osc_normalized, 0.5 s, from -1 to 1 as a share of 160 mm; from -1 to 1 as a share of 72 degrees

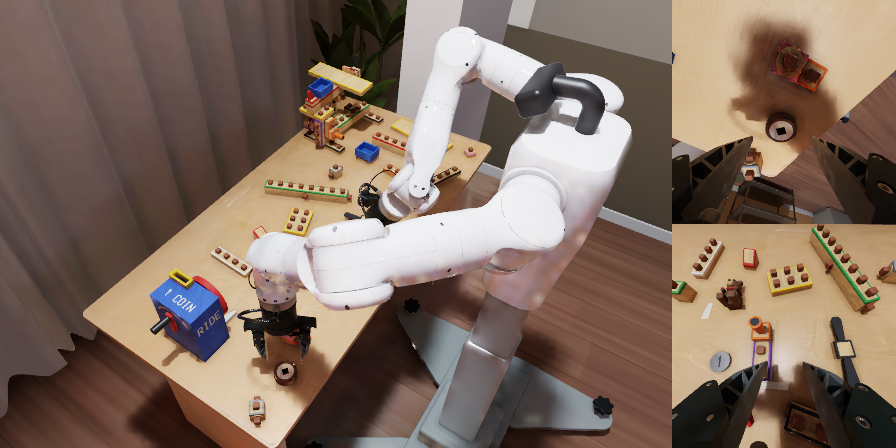R 387 17 65, 51 5 -86, 8 -100 -1, 44. L 331 415 62, -15 19 -97, -80 -60 0, 69. Camera -79 816 1036, 39 -58 -71, -83 -56 0

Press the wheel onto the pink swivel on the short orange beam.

[0.000, 0.000, 0.000, 0.000, 0.000, 0.000, -0.11, -0.010, 0.001, -0.068, -0.001, 0.001, 0.011, -0.73]
